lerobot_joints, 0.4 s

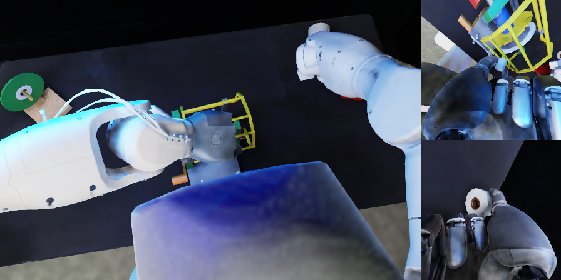R joints 95 -15 -70 47 46 -43 -26, 621 -348 30, 52 15 -84, 22 93 31, 60, tips -55 -60 203, -53 -135 203, -26 -75 100, -5 -78 94, 13 -85 83. L joints 113 -47 -26 124 -123 9 17, 312 4 220, 21 -7 -98, 18 -98 11, 18, tips -41 82 194, -42 110 195, -25 76 99, -4 78 94, 15 84 84. Camera 175 37 814, 25 -3 -97, -13 -99 0
{"right_j1.pos": 95.2, "right_j2.pos": -14.7, "right_j3.pos": -70.5, "right_j4.pos": 47.1, "right_j5.pos": 45.6, "right_j6.pos": -43.0, "right_j7.pos": -25.5, "right_grip.pos": 62, "right_thumb_x.pos": -54.6, "right_thumb_y.pos": -60.2, "right_thumb_z.pos": 203.5, "right_index_x.pos": -53.5, "right_index_y.pos": -134.8, "right_index_z.pos": 203.3, "right_middle_x.pos": -25.6, "right_middle_y.pos": -75.4, "right_middle_z.pos": 100.1, "right_ring_x.pos": -4.7, "right_ring_y.pos": -78.0, "right_ring_z.pos": 93.8, "right_little_x.pos": 13.4, "right_little_y.pos": -84.8, "right_little_z.pos": 83.3, "left_j1.pos": 113.3, "left_j2.pos": -46.5, "left_j3.pos": -26.1, "left_j4.pos": 123.8, "left_j5.pos": -123.2, "left_j6.pos": 8.6, "left_j7.pos": 16.7, "left_grip.pos": 19, "left_thumb_x.pos": -41.1, "left_thumb_y.pos": 82.3, "left_thumb_z.pos": 193.9, "left_index_x.pos": -41.7, "left_index_y.pos": 109.7, "left_index_z.pos": 195.3, "left_middle_x.pos": -24.6, "left_middle_y.pos": 76.4, "left_middle_z.pos": 99.2, "left_ring_x.pos": -4.3, "left_ring_y.pos": 78.5, "left_ring_z.pos": 94.1, "left_little_x.pos": 14.8, "left_little_y.pos": 84.1, "left_little_z.pos": 84.0}

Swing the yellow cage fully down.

{"right_j1.pos": 95.2, "right_j2.pos": -14.7, "right_j3.pos": -70.5, "right_j4.pos": 47.1, "right_j5.pos": 45.6, "right_j6.pos": -43.0, "right_j7.pos": -25.5, "right_grip.pos": 17, "right_thumb_x.pos": -54.6, "right_thumb_y.pos": -60.1, "right_thumb_z.pos": 203.5, "right_index_x.pos": -53.3, "right_index_y.pos": -134.4, "right_index_z.pos": 203.4, "right_middle_x.pos": -25.7, "right_middle_y.pos": -75.4, "right_middle_z.pos": 100.1, "right_ring_x.pos": -4.7, "right_ring_y.pos": -78.0, "right_ring_z.pos": 93.7, "right_little_x.pos": 13.4, "right_little_y.pos": -84.8, "right_little_z.pos": 83.3, "left_j1.pos": 110.1, "left_j2.pos": -45.5, "left_j3.pos": -28.3, "left_j4.pos": 124.1, "left_j5.pos": -124.5, "left_j6.pos": 7.5, "left_j7.pos": 14.1, "left_grip.pos": 11, "left_thumb_x.pos": -41.1, "left_thumb_y.pos": 82.3, "left_thumb_z.pos": 193.9, "left_index_x.pos": -41.5, "left_index_y.pos": 109.2, "left_index_z.pos": 195.1, "left_middle_x.pos": -24.6, "left_middle_y.pos": 76.4, "left_middle_z.pos": 99.2, "left_ring_x.pos": -4.3, "left_ring_y.pos": 78.5, "left_ring_z.pos": 94.1, "left_little_x.pos": 14.8, "left_little_y.pos": 84.1, "left_little_z.pos": 83.9}
